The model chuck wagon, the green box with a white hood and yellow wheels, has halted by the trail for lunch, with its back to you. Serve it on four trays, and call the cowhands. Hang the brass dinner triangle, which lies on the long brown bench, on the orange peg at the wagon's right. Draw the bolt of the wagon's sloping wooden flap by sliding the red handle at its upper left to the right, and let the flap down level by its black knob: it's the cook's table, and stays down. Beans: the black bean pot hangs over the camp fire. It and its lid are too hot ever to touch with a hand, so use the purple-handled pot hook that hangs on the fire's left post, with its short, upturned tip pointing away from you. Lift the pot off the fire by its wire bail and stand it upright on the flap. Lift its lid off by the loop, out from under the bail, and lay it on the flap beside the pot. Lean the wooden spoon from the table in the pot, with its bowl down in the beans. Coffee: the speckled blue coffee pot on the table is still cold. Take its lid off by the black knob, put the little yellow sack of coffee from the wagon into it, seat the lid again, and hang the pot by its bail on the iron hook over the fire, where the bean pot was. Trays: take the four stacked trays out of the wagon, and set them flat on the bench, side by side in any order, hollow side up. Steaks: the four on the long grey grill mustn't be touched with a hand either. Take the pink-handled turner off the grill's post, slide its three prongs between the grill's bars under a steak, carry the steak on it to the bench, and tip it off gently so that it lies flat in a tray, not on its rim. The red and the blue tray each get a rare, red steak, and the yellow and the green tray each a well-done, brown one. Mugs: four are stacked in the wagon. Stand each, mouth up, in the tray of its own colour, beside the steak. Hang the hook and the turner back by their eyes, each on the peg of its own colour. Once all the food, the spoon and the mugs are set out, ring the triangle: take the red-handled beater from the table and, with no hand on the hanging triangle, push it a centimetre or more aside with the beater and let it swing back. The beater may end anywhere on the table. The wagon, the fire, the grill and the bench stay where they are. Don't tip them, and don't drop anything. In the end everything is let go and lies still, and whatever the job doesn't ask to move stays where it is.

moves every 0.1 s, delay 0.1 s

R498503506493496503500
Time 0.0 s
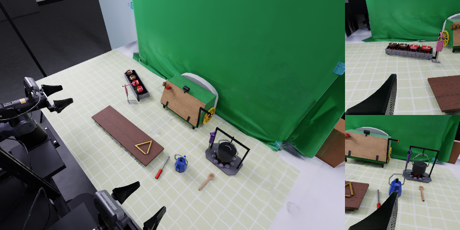C548 R483627296570517570572483432100 L383631403571519567568503427100

R496506512486493506500
R495507516482490508492
R494507517479489507492
R494507518479488506492
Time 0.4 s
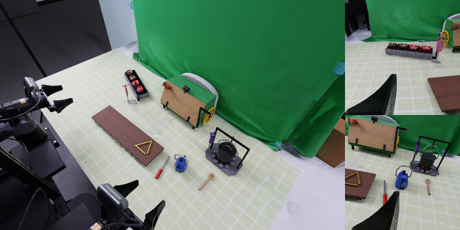C548 R481629299562532571578480441094 L383631403571519567568503427100

R494508519478487505495
R494508519478487505493
R494508519478486504495
R494509520479486504493
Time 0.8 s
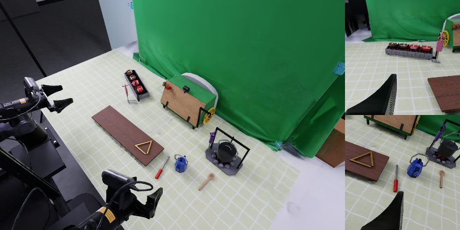C548 R479632306549553569587474458085 L383631403571519567568503427100

R493509521479485503495
R492509522480485504492
R492510522480485503494
R492510522480484502492
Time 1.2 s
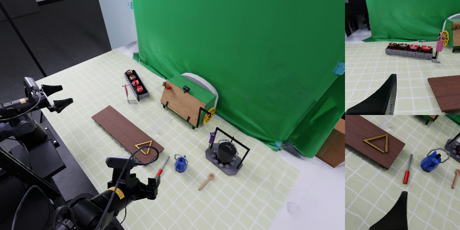C548 R477635312535571561593471479076 L383631403571519567568503427100

R492511523480484502494
R492511523480483502491
R492511523481483501494
R492511524481482501492
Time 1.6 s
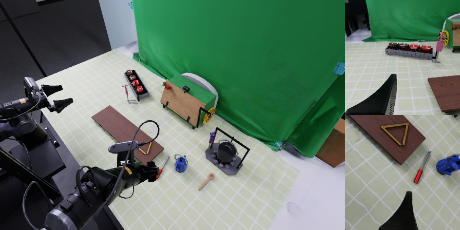C548 R475639320523584549596473502065 L383631403571519567568503427100

R491511524482483501494
R491511524483483501491
R491511523484483501493
R492512523484483501491
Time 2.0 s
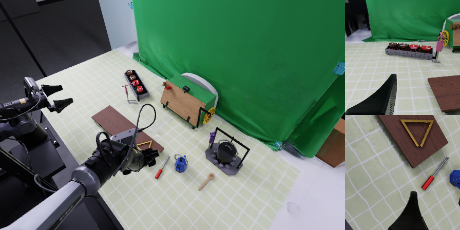C548 R472643328513593534594477525054 L383631403571519567568503427100

R491511523485483501494
R491511523486483501491
R491511523487483501494
R491512523487483501491
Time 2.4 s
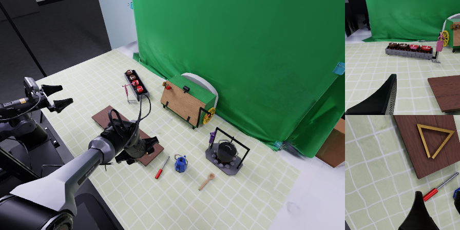C548 R470647337507598521588484545042 L383631403571519567568503427100

R490511523488483501494
R493508514491488501500
R493507512492490501494
R494506512493491501494
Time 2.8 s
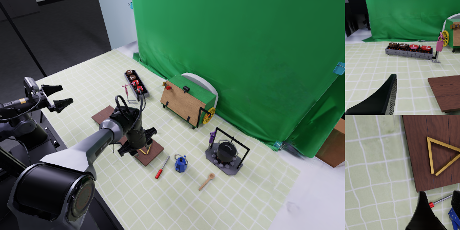C548 R468650344504599511579490560034 L383631403571519567568503427100

R493506514493490501500
R495505508495493501500
R496504506495494501494
R496503506496494501494
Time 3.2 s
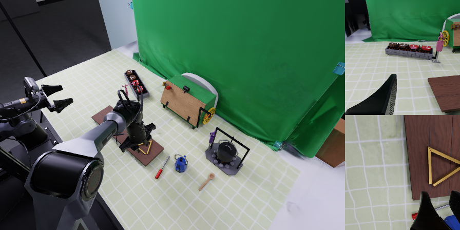C548 R467652348502600506574494567029 L383631403571519567568503427100

R495503507496494501500
R495504506496494501500
R495504506496494501500
R495504506496494501500
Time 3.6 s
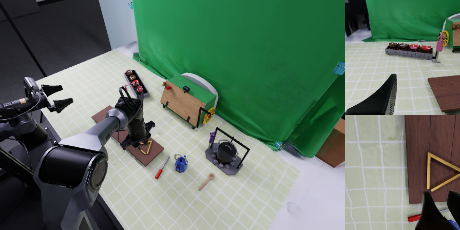C548 R467653351501600503570496571025 L383631403571519567568503427100

R496502504497496501500
R496501502497497501500
R497500500
R497500499
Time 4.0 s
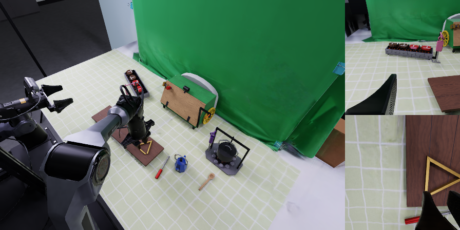C548 R466654353501600501568498574025 L383631403571519567568503427100

R497500499
R497500499
R498500499
hold
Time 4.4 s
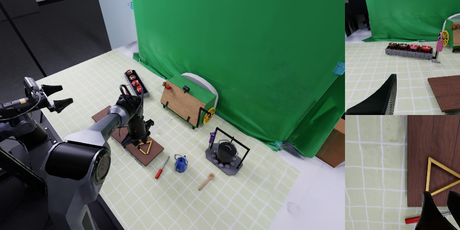C548 R466654352501600500567499574025 L383631403571519567568503427100

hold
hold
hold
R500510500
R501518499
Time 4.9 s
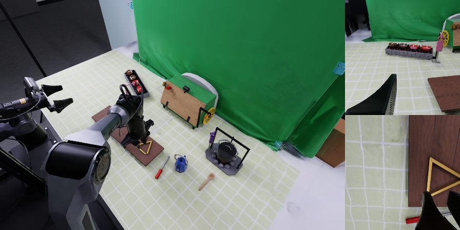C548 R466654352500600500567500574025 L383631403571519567568503427100

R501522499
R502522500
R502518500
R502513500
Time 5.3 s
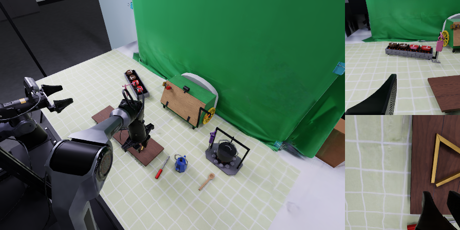C548 R466660352500600498566501575025 L383631403571519567568503427100

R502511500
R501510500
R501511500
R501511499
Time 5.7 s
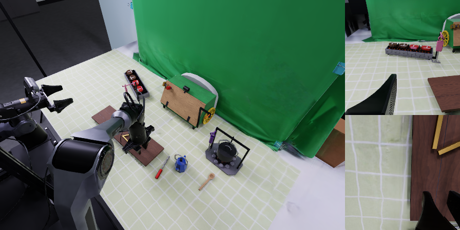C548 R466663352500600499566501575025 L383631403571519567568503427100

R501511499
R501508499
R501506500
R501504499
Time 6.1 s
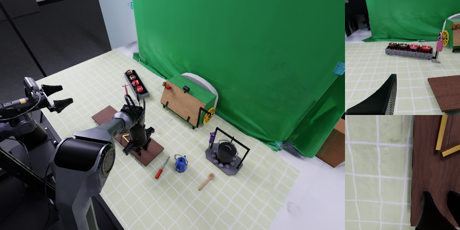C548 R466665352500600499566501575025 L383631403571519567568503427100

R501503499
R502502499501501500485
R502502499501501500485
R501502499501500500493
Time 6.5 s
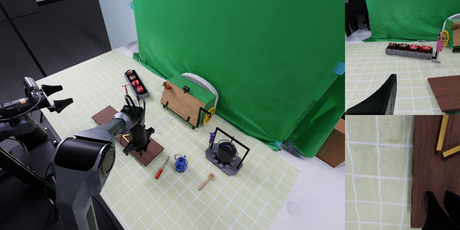C548 R466666352500600499566501575014 L383631403571519567568503427100

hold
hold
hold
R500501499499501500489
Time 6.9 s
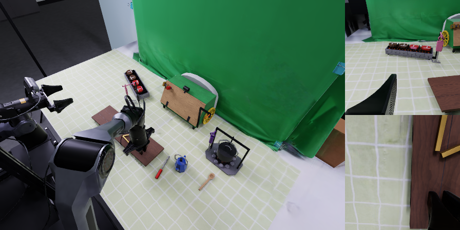C548 R466666352500600500566500575010 L383631403571519567568503427100

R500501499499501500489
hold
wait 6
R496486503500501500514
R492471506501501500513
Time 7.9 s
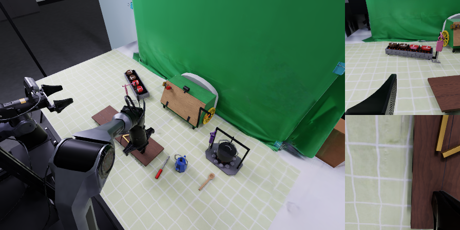C548 R465666352500600500567500575002 L383631403571519567568503427100

R481468514501502500515
R473471520502502500506
R471477521503502500500
R481485513
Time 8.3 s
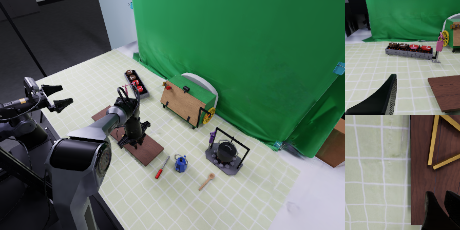C548 R460659356500600500569500573018 L383631403571519567568503427100

R485489510501502500506
R485490510501502500506
R486490511
R486490510502501499500
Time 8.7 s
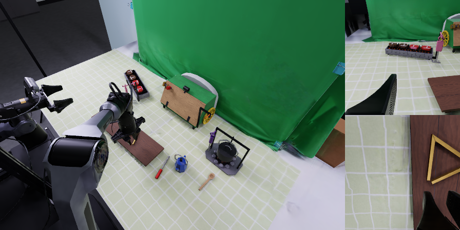C548 R455657360499600501571500571023 L383631403571519567568503427100

R489490508
R491491507502501499500
R492491507
R492491507
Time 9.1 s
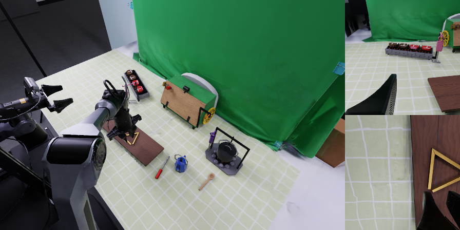C548 R452656362500600501572499569023 L383631403571519567568503427100

R492491507501500500500
R494492505
R496493504
R497493503
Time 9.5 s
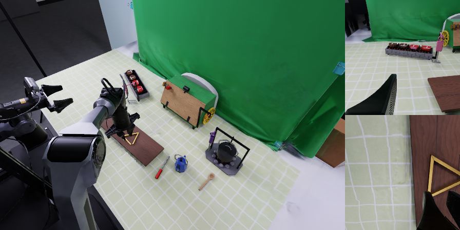C548 R450655363500600501573500569023 L383631403571519567568503427100

R498493502
R498493502
R498493502
R498494502
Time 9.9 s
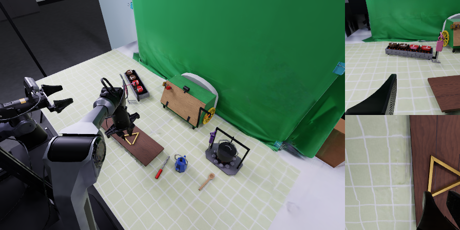C548 R450655363500600501573500569023 L383631403571519567568503427100

R499495501
R499496501
R500497501
R500497501
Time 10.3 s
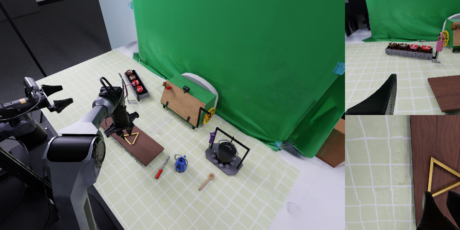C548 R449654364500600501572499569023 L383631403571519567568503427100

hold
hold
hold
hold
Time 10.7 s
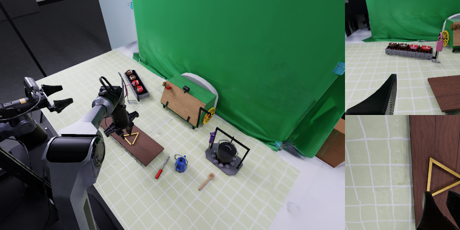C548 R449654364500600502572499569023 L383631403571519567568503427100

hold
R501510500
R502518500499501500500
R502523499
R503525500
R503524500
R502519500
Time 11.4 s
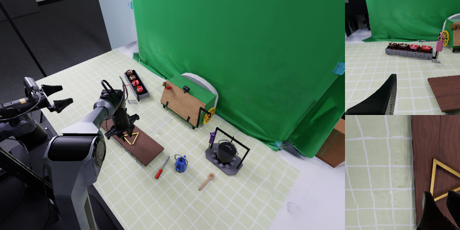C548 R449658364500600501572499569023 L383631403571519567568503427100

R502517499
R502516499
R502517499
R502518499
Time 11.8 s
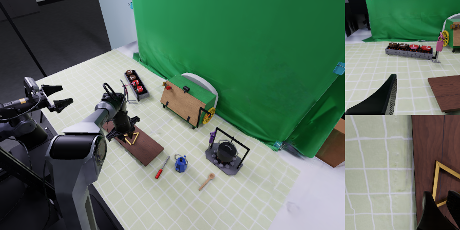C548 R449661364500600501572499569023 L383631403571519567568503427100

R502517499
R502514499
R502511499
R502509498
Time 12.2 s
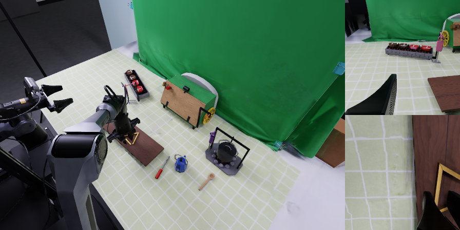C548 R449664364500600501572499569023 L383631403571519567568503427100

R502509498
R501507498498500500486
R501504499499500500486
R501501500499500500493
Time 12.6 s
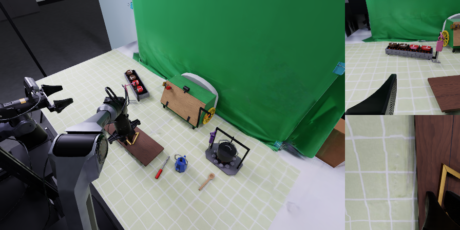C548 R449666363500600500572500569013 L383631403571519567568503427100

hold
hold
hold
R501500501500500500490
R501500500500500500490
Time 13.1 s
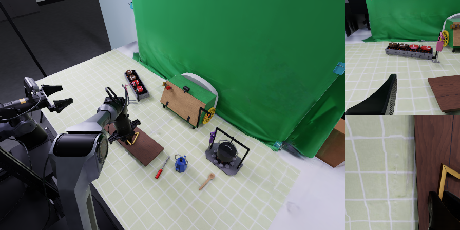C548 R449666364500600500572500569007 L383631403571520567568503427100

hold
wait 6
R502481499502502500496
R503461499504503500496
R509457500509509501496
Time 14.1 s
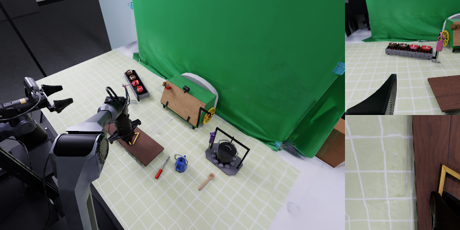C548 R450665363500600500573500568004 L383631403571520567568503427100

R513460502513514502496
R517472503516518504496
R518481503517520504496
R517485505518520505496
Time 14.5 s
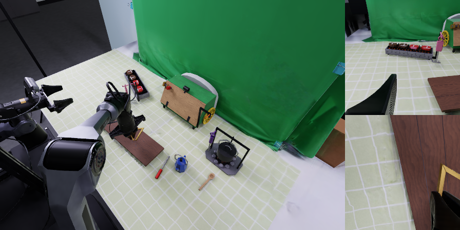C548 R456654362500599511582494557005 L383631403571520567568503427100

R516485506518521505496
R517485507519521505496
R518485507519521505496
R518485507519520504496
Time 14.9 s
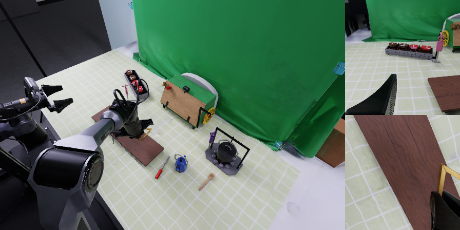C548 R463652362500596528593489535004 L383631403571520567568503427100

R519485507519520504496
R519485507520520504496
R520484507520521505496
R521483507520521505496
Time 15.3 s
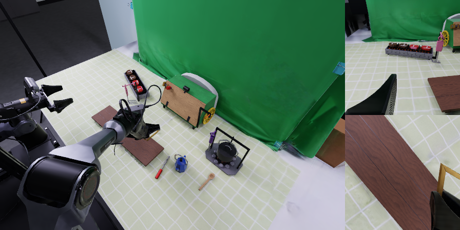C548 R470651363505590543599488512004 L383631403571520567568503427100

R521483507520520505496
R522482506521520504496
R523482506521520504496
R523481506521520504496
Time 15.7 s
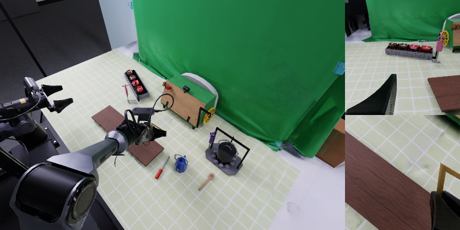C548 R477649363513581557599493488004 L383631403571520567568503427100

R524481507521520504496
R524481506522519503496
R525480505522519503496
R526480505522519503496
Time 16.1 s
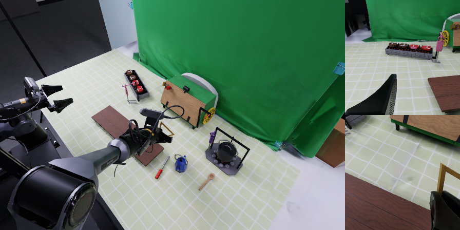C548 R485647364524570567594500466004 L383631403571520567568503427100

R526479505522518503496
R526480505522517502496
R526482504521517502496
R526484503521516502496
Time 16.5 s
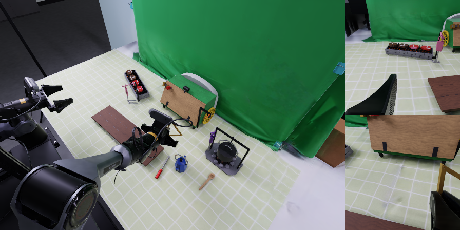C548 R494643364536556574586512449005 L383631403571520567568503427100

R526485502521516502496
R526485502521515502496
R526484502521515501496
R526484502521515500496
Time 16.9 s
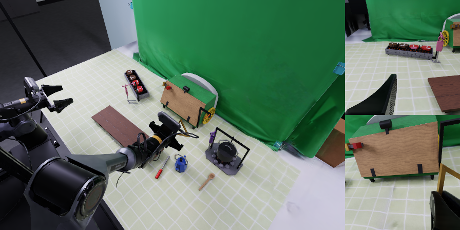C548 R502641365548543577575525439004 L383631403571520567568503427100

R526484501522514499496
R524484500521513499496
R521484500519510498496
R517485500516508498496
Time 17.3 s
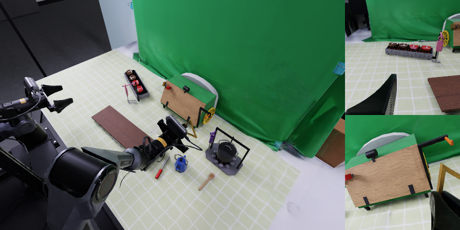C548 R510640365560528575565537434005 L383631403571520567568503427100

R511486501511506498496
R509486502510505498496
R509485503510504497496
R509485503511504497496
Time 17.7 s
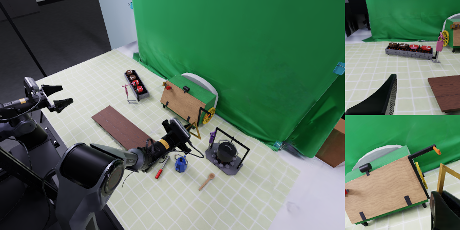C548 R515639364565521573561543433004 L383631403571520567568503427100

R509485502511504497496
R509485502511504497496
R508485502510504497496
R505486502508503498496
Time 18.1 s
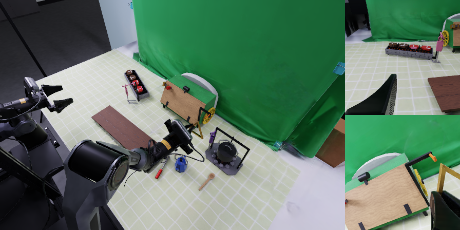C548 R517638364568514571559546434005 L383631403571520567568503427100

R503486502506502498496
R501487502505501498496
R500488503505500498496
R500488503505500498496
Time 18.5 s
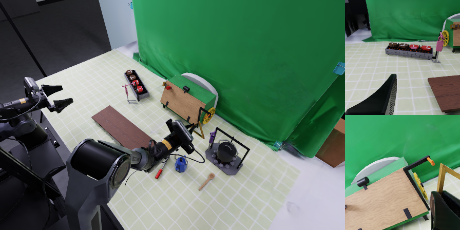C548 R518638364570512571558548434005 L383631403571520567568503427100

R500488503504500498496
R500490502503500498496
R499493502
R499495501
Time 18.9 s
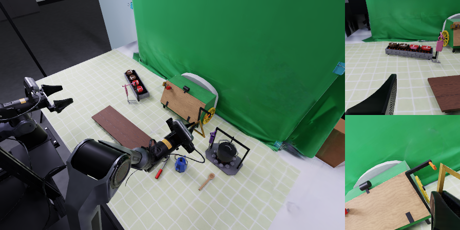C548 R519636365570510570558549435005 L383631403571520567568503427100

R499497501
R499498500
R499498500
hold
hold
